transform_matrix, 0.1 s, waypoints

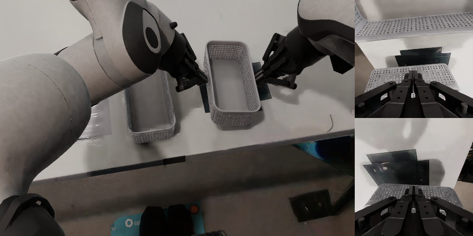R 668 -193 78, -1 55 -84, -100 -1 1, 1. L 669 -67 91, 2 -54 -84, 100 1 2, 1. Camera 170 6 863, 47 -3 -88, -6 -100 0
right matrix: 0.000 -1.000 -0.013 0.668 -0.837 -0.007 0.547 -0.193 -0.547 0.010 -0.837 0.078; gripper: 0.001
left matrix: 0.003 1.000 0.018 0.669 0.845 0.007 -0.535 -0.067 -0.535 0.016 -0.844 0.091; gripper: 0.001

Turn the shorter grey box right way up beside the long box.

right matrix: 0.015 -1.000 -0.022 0.683 -0.866 -0.024 0.500 -0.170 -0.501 0.012 -0.866 0.065; gripper: 0.000
left matrix: -0.009 1.000 0.001 0.681 0.867 0.008 -0.499 -0.093 -0.499 -0.003 -0.867 0.067
